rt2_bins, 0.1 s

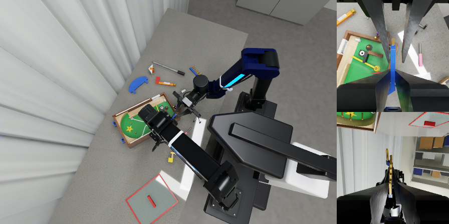R 345 -2 228, 36 93 -7, -93 36 -7, 17. L 360 24 214, -9 -40 -91, -93 35 -6, 6. Camera 303 190 962, 11 -26 -96, -92 -39 0

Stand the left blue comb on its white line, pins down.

0 127 127 128 128 128 128 204 128 128 128 128 128 128 255
